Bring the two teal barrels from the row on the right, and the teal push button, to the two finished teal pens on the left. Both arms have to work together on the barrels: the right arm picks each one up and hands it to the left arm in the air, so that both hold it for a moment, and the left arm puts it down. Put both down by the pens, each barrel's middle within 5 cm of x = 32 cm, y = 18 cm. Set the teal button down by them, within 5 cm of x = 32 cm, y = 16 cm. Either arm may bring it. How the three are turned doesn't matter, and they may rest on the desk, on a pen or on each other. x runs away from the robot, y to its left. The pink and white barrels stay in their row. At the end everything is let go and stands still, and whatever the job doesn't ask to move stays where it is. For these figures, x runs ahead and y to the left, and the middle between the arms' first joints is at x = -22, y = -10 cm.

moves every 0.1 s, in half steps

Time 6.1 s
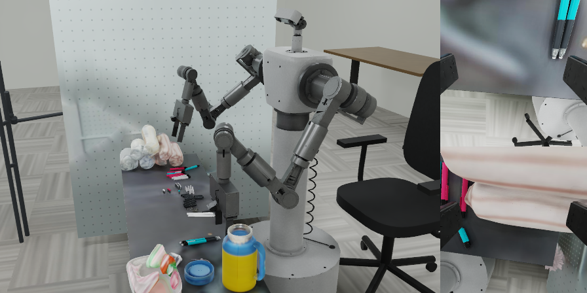C520 R443688786476596487465504594094e483678829 L499700584500600503468498595094e552674596

R512510483501494496500e500502489
R544536441508478484500e501508460 L496498499
R579558405518462474500e500510430
R597562394523452472500e502510416
R591552411521456476500e504506423
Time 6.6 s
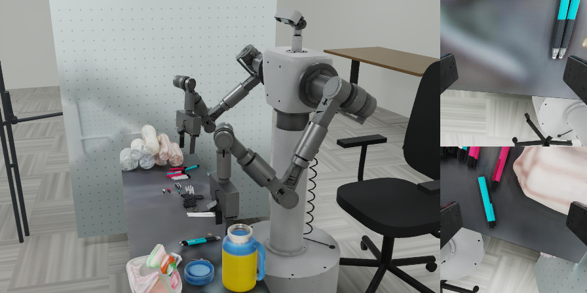C520 R458699769495600496443500582094e483679816 L499700584500600503468498595094e552674596

R563532444514470486500e504504448
R528514476506486494500e504502478
R509504493
R503502497
R503502497
R503502497
R503502497
R503502497
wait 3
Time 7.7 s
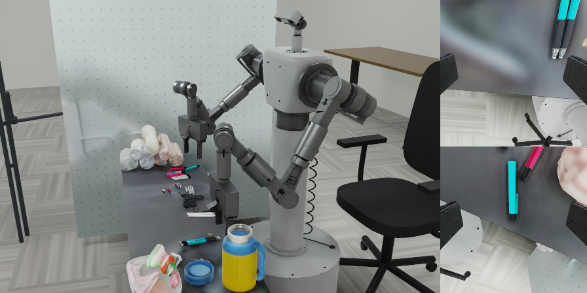C520 R464702764499600501435499576094e483679810 L499700584500600503468498595094e552674596

R500500500500500500460 L500500500500500500460
R500500500500500500460 L500500500500500500460
R500500500500500500460 L500500500500500500460
R500500500500500500464 L500500500500500500472
R500500500500500500478 L500500500500500500486
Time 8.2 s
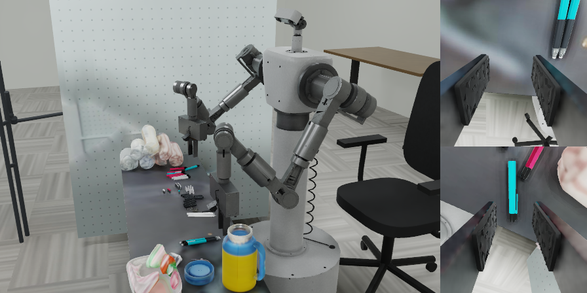C520 R464702764499600501435499576028e483679810 L499700584500600503468498595035e552674596

R500500500500500500492
hold
hold
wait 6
R502512501
R505522504
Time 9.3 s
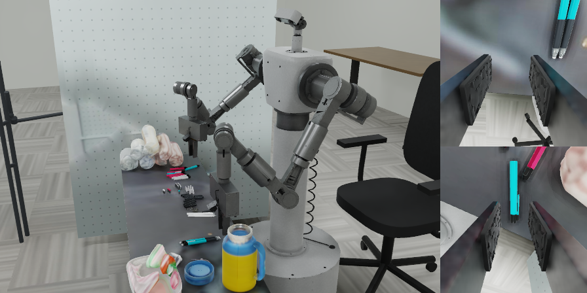C520 R464703764500600500435499576024e484680811 L499700584500600503468498595032e552674596

R507528505
R503518503
R505518504e498500529
R505524504e498500535
R504526506
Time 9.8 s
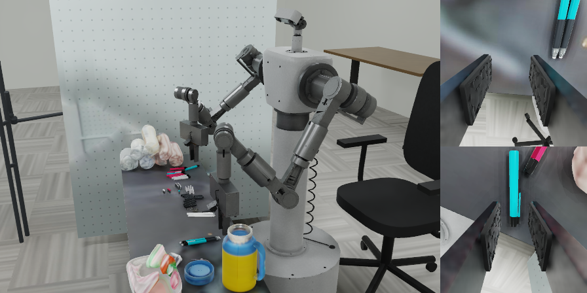C520 R466709765499600501435499576024e486681817 L499700584500600503468498595032e552674596

R502516505
R505518504
R507524505
R507528505e509504529
R503516503e500498523
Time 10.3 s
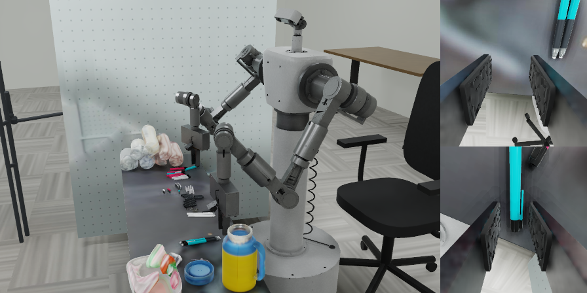C520 R467715766500600501435499576024e488683821 L499700584500600503468498595032e552674596

R501512503
R500514500
R500516500
R500516500
R500508500500500500495
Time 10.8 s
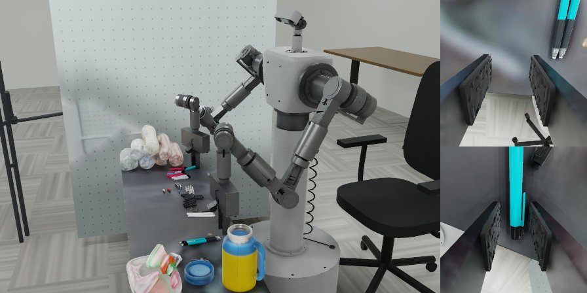C520 R467718766500600500435499576022e489683823 L499700584500600503468498595032e552674596

R499502502500500500495
R500500500500500500495
R500500500500500500495
R500500500500500500495
R500500500500500500495
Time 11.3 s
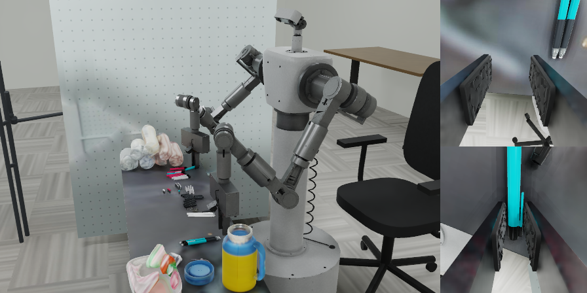C520 R467718766500600501435499576014e489683823 L499700584500600503468498595032e552674596

R500500500500500500495
R500500500500500500495
R500500500500500500495
R502500501500500500495
R500500500500500500508
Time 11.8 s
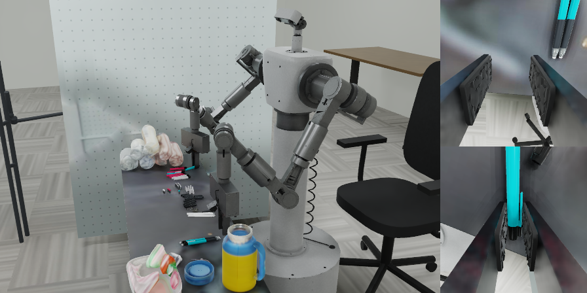C520 R467718766500600501435499576012e489683823 L499700584500600503468498595032e552674596

hold
hold
hold
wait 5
R500488500
R500474500
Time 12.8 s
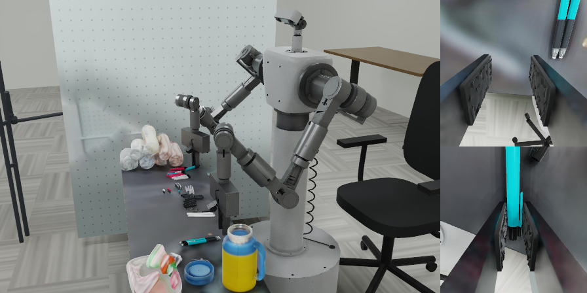C520 R467718766500600501435499576012e489683823 L499700584500600503468498595032e552674596

R500452500e469480491
R500436500e457472483
R498460499
R498490499
hold
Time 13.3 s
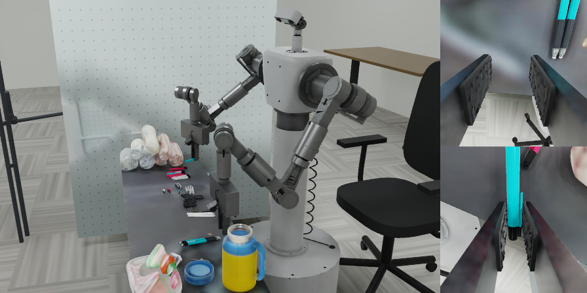C520 R467708766499600501435499576012e483679819 L499700584500600503468498595032e552674596

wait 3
R497498484494500498500e502502494
R494498440483504494500e503502473
R488494385471508487500e506504449
R486486336460512481500e510504423
R487474304451516476500e516502408
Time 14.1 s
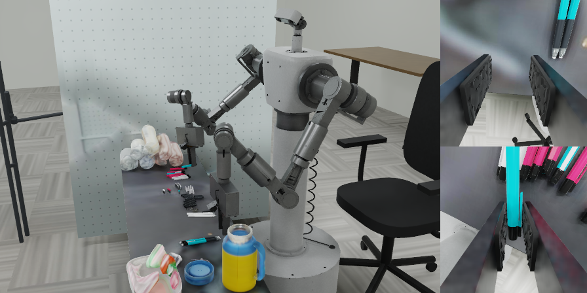C520 R464706739510597476442525578012e485680808 L499700584500600503468498595032e552674596

R489462288446518472500e521500399
R493452283447520470500e526494397
R497448293450520467500e530490398
R500448315455520467500e531488407
R502454346464518470500e530488422
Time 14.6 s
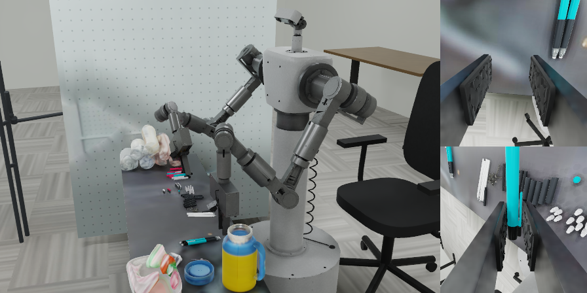C520 R462695687525571434469570564012e491678784 L499700584500600503468498595032e552674596

R505466385475514476500e523488440
R505478432486508486500e515492465
R502492475494502494500e505496487
R499498496
hold
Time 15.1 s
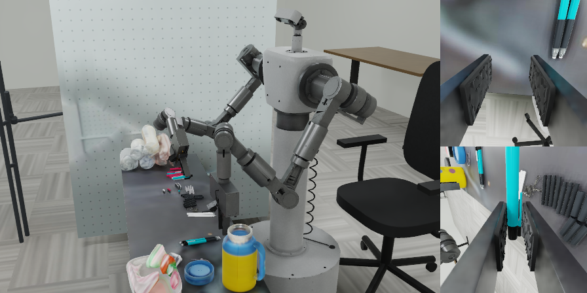C520 R463691675528562427480579558012e494677777 L499700584500600503468498595032e552674596

hold
hold
L486506521506502502500e497502509
L445516578521504512500e487504536
L399522653543506522500e478508567
L370510717563506527500e469506593
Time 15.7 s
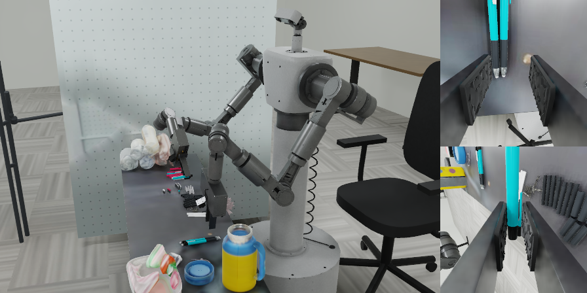C520 R463691675528562427479579558012e494677777 L484703607490596525473473592032e549675605

L362480756575504529500e468500608
L371446766578500526500e471496611
L394422743575496521500e476490604
L421418691564496512500e483490583
L455440615538498505500e488490551
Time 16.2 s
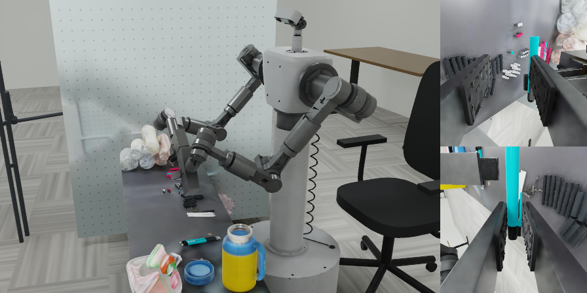C520 R463691674528562427479579558012e494677776 L457689665474560575481420557032e543674629

L484474545514500503500e495496520
L497494508
hold
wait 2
L495508509e505504493
L485524524e511512474
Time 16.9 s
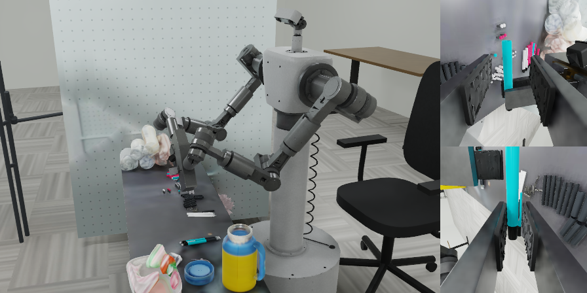C520 R463691674528562427479579558012e494677776 L455687669473557577482418554032e542673631

L485528529e513512471
L495516513e507508486
L499504502
hold
hold
hold
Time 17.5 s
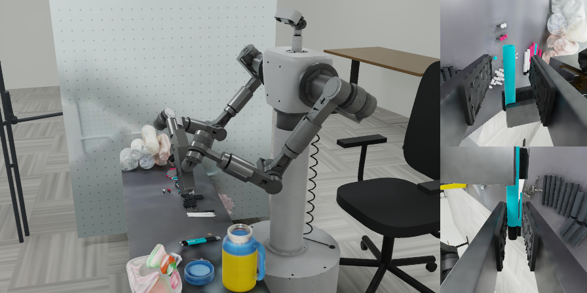C520 R463691674528562427479579558012e494677776 L453690673474558577482418555032e544675627

L500500500500498500468
L500500500500498500468
L500500500500500500487
L500500500500500500491
L500500500500500500491
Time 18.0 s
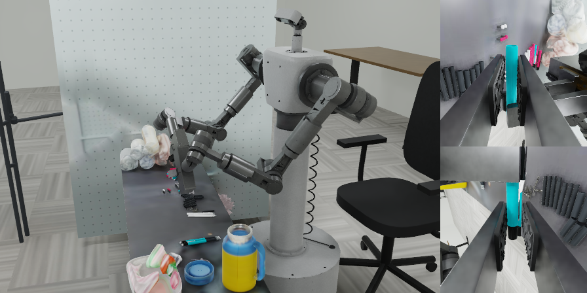C520 R463691674528562426479579558012e494677777 L453691672473558577481418554009e544675627

L500500500500500500491
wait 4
R500500500500500500514
R500500500500500500511
hold
hold
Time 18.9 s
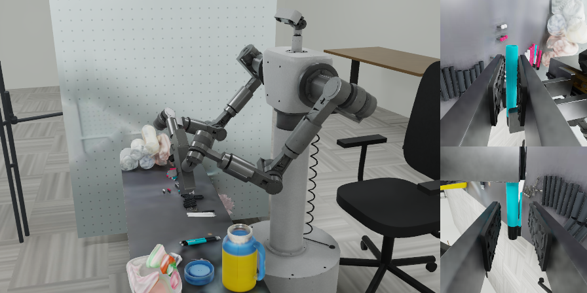C520 R463691674528562426479579558024e494677777 L453691672473558577481418554009e544675627

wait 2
R493484519
R487468538
R489478526
R495494507
hold
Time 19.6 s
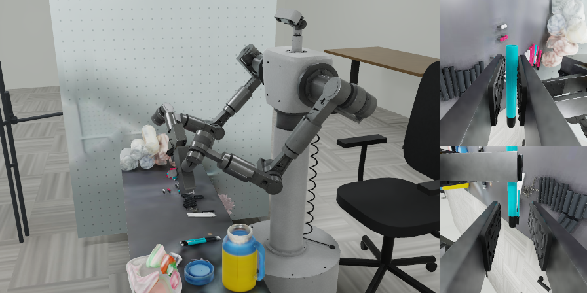C520 R461686679527562426479579558024e492676779 L453691672473558577481418554009e543674625

hold
L506518483489502496491e495496485
L519562430460508486491e483482447
L535602349429512473491e468462406
L545606268406506465491e464444381
L548572222400498464491e469436379
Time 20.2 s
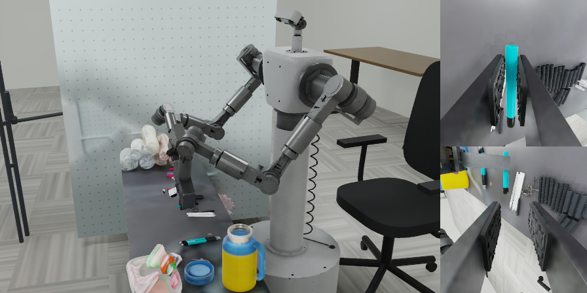C520 R461686679527562426479579558024e492676779 L462710636493593535472464589009e538667609

L545528236413494471491e478438396
L532498320443494482491e488456432
L514494426477496494491e495482473
L503498486
hold
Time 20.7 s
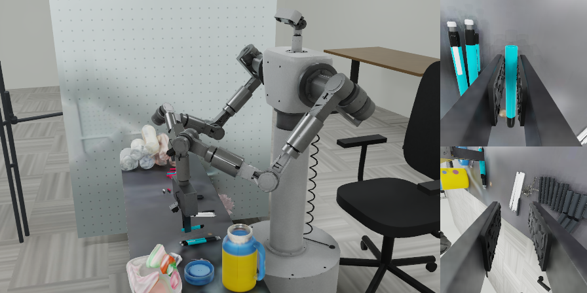C520 R461686679527562426479579558024e492676779 L467712605504600501467500594009e536659595

hold
hold
L501512498
L499524497
L500520500
L500512500
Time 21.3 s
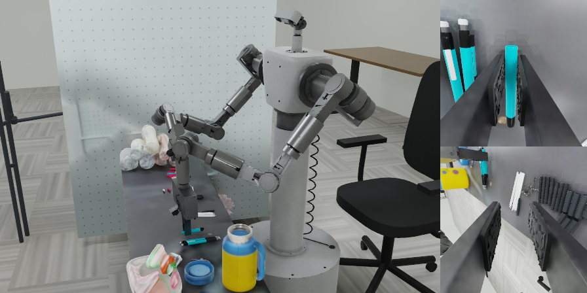C520 R461686679527562426479579558024e492676779 L467715606504600501466500594009e536660596

L500510500
L500512500
L500512500
L500508500501500498514
L500502500500500500511
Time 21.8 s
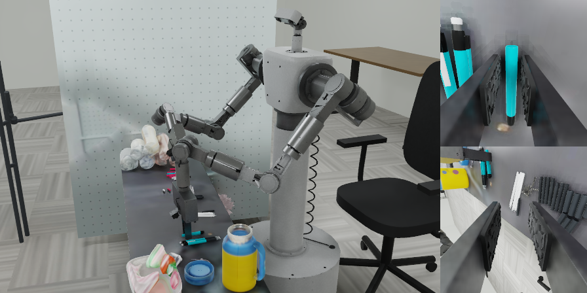C520 R461686679527562426479579558024e492676779 L467718605504600501466500594016e537661596

hold
hold
hold
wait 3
L500482500
L500464500
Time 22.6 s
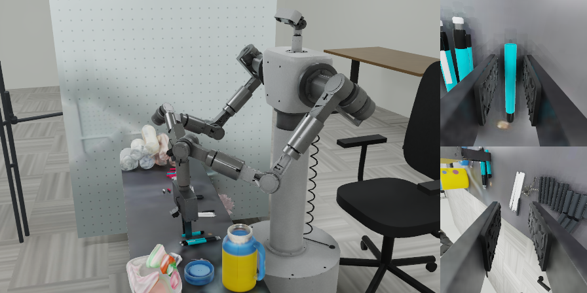C520 R461686679527562426479579558024e492676779 L467717606504600501467500594021e537661596

L500450500500500500511
L500440500500500500511
L497464501
L497490501
hold
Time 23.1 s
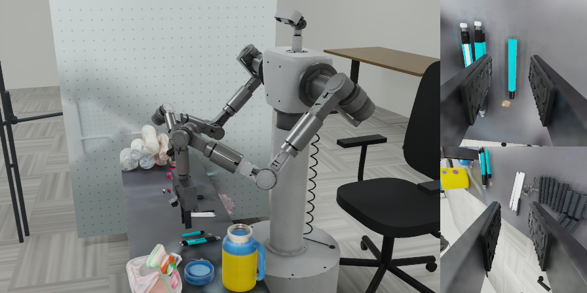C520 R461686679527562426479579558024e491676780 L467707605504600501467500594031e534657595

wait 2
R499520525511500504500e495502509
R491570590540498514500e482504534
R476616674572500524500e465506562
R456622741593510531500e458504583
R448594766595518532500e460502590
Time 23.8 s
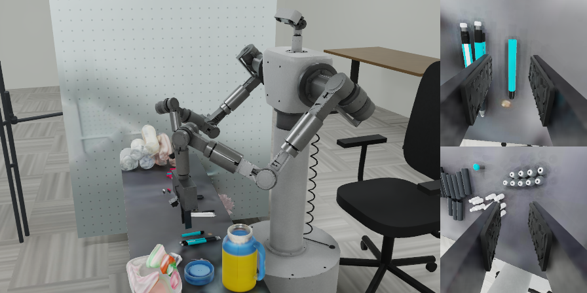C520 R455708719512595470473532591024e486677791 L467707605504600501467500594031e534657595

R455554739580520526500e465498579
R471522658551516518500e479498552
R489504562520508509500e493498521
R498500512
hold
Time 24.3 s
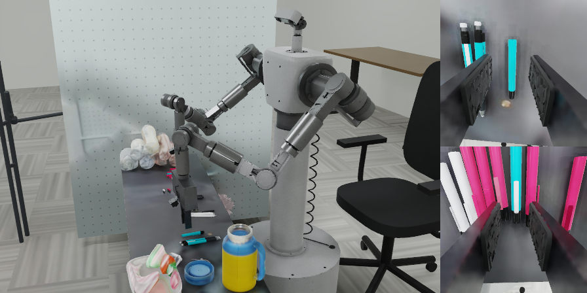C520 R451713746500600500480500598024e481677801 L467707605504600501467500594031e534657595

hold
hold
R498502499500498500477
R497504501500498500477
R497504501500498500495
R497504501
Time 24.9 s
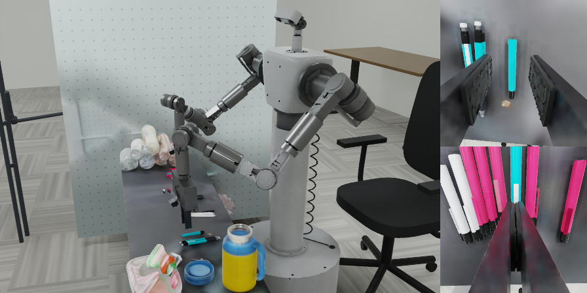C520 R450713746499600500479500598000e481677801 L467707605504600501467500594031e534657595

R497504501
R497506501
R500506500
R500504500
R500504500
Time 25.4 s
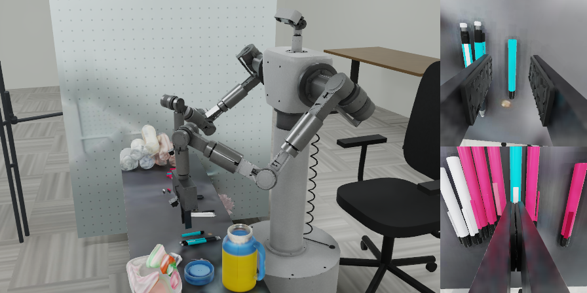C520 R450714746499600500479500598000e481677802 L467707605504600501467500594031e534657595

R500506500
R499506502
R500506500
R500506500
R500500500
R500500500
R500500500
R500498500
R500496500
hold
R511500504
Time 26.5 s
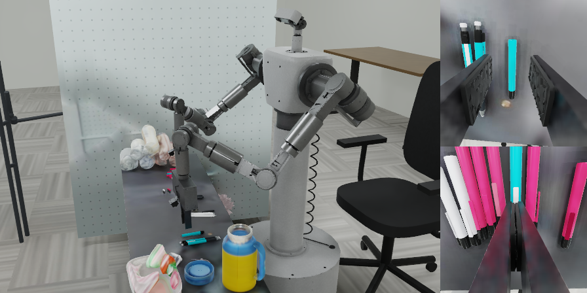C520 R450715746499600500479500598000e482678802 L467707605504600501467500594031e534657595

R521502506
R526502505
R523502506
R516502503
R516500503
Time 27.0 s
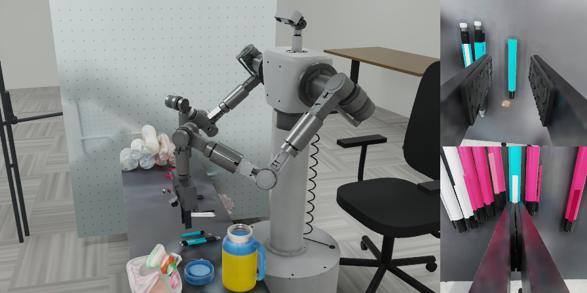C520 R455715747499600500479500598000e485680803 L467707605504600501467500594031e534657595

R518500504
R518502504
R516500503
R514500503
R511502504
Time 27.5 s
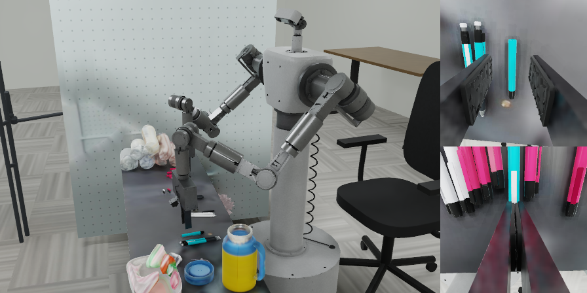C520 R459715748499600500479500598000e486681804 L467707605504600501467500594031e534657595

R511502504
R508500501
R504494499
R500486500e484490503
R500478500500500500522e478486501
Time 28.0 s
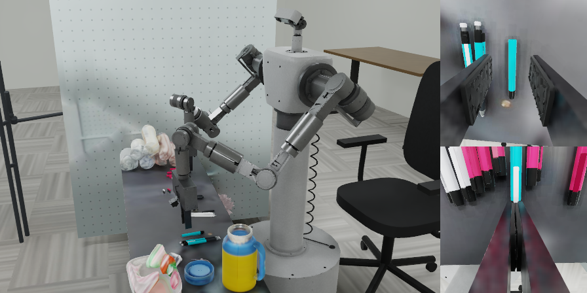C520 R461713749499600500479500598006e486681804 L467707605504600501467500594031e534657595

R497472501500500500522
R500482500500500500510
R500494500
hold
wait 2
R498512499
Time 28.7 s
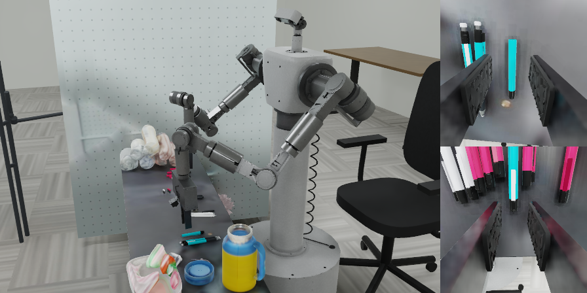C520 R461710749499600500479499598022e484679803 L467707605504600501467500594031e534657595

R499524497
R501528498501498498500
R500520500
R500516500
R500516500
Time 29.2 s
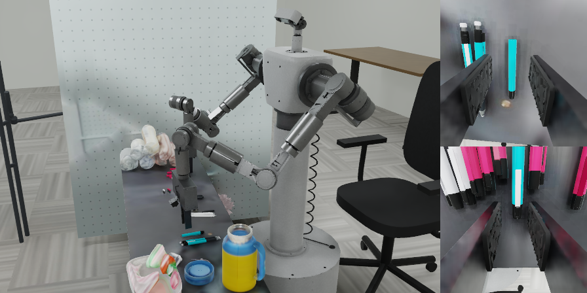C520 R461716748500600500478500598022e486681805 L467707605504600501467500594031e534657595

R500516500
R500514500
R499508502500500500495
R499504502500500500495
R498500499500500500495
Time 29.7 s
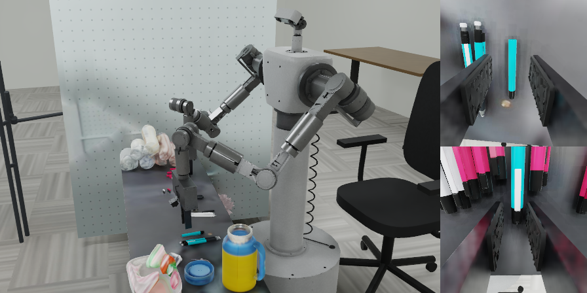C520 R461718748500600500479500598018e487682806 L467707605504600501467500594031e534657595

R500500500500500500495
R500500500500500500495
R500500500500500500495
R500500500500500500495
R500500500500500500495
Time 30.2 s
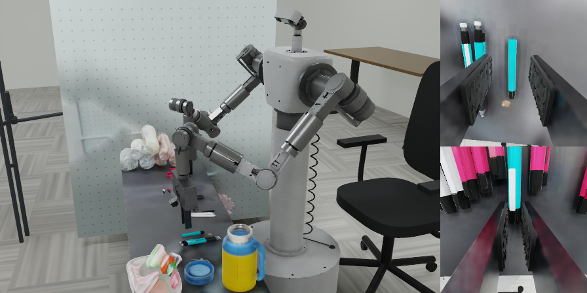C520 R461718748500600500479500598010e487682806 L467707605504600501467500594031e534657595

R500500500500500500495
R500500500500500500495
R500500500499500502495
R500500500500500500508
hold
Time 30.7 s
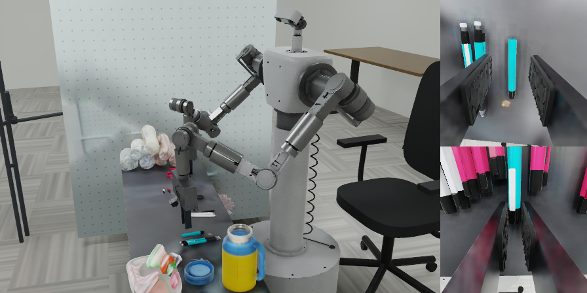C520 R461718748500600500479500598010e487682806 L467707605504600501467500594031e534657595

hold
hold
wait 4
R500488500
R500474500
R500452500
